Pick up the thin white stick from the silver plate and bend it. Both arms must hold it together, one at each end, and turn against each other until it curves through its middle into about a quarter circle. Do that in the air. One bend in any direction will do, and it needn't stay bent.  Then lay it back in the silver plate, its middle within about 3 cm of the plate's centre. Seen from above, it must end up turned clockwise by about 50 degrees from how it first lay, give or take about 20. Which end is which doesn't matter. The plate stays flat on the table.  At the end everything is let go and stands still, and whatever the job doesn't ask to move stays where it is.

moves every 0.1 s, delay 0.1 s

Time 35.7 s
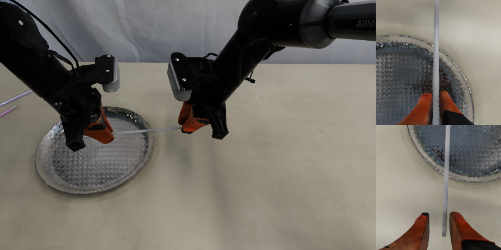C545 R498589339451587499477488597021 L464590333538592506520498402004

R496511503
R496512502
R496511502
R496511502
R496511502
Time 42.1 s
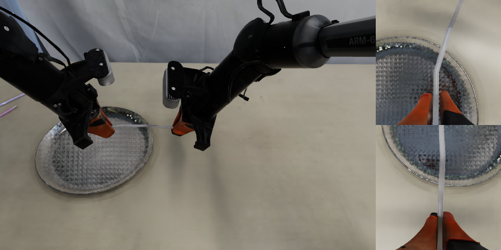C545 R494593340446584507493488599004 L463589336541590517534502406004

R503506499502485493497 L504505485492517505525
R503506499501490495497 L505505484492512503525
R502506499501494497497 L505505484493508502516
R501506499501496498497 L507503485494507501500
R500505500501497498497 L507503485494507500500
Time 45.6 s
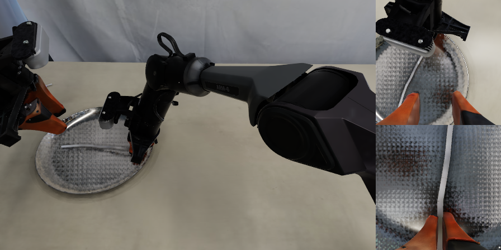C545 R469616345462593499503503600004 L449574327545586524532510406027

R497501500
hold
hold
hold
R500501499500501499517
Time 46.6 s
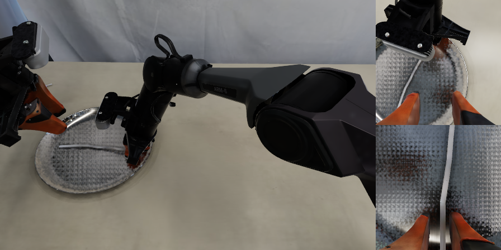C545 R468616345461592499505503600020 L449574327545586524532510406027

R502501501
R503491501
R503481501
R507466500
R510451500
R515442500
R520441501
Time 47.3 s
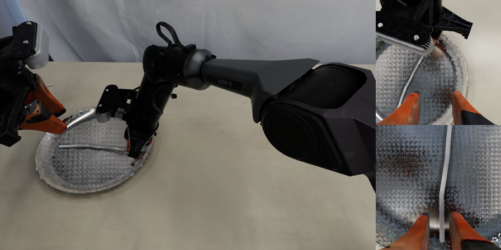C545 R470609345463593500505503600020 L449574327545586524532510406027

R515458500
R509475499
R504487498
R502491498
R502491498
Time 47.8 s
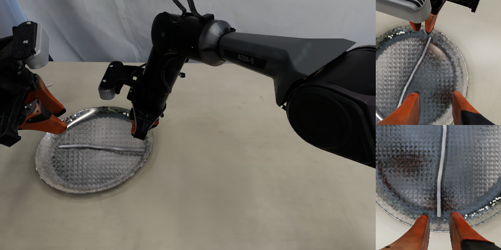C545 R474599345462593500505502600020 L449574327545586524532510406027

R502491499
R501493500
R501497500
hold
hold
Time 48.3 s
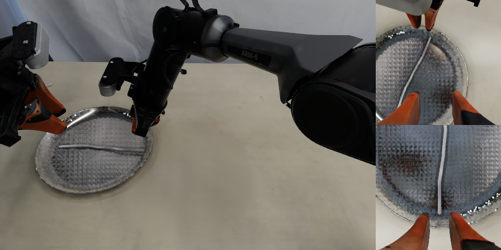C545 R474597345462593500505502600020 L449574327545586524532510406027

hold
hold
hold
hold
hold
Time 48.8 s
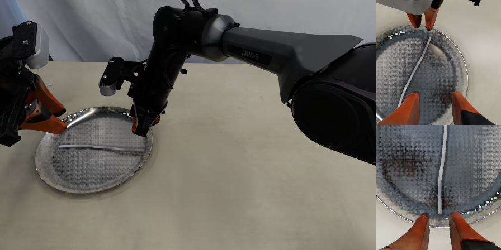C545 R474596345462593500505502600020 L449574327545586524532510406027

hold
hold
hold
hold
hold
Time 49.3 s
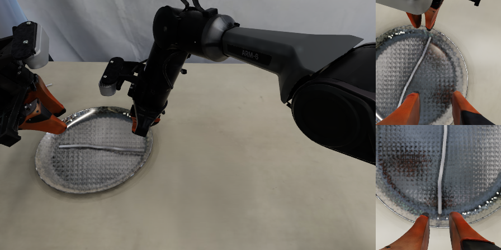C545 R474596345462593500505502600020 L449574327545586524532510406027

hold
hold
hold
hold
hold
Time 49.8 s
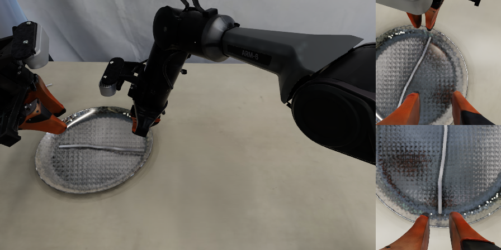C545 R474597345462593500505502600020 L449574327545586524532510406027

done
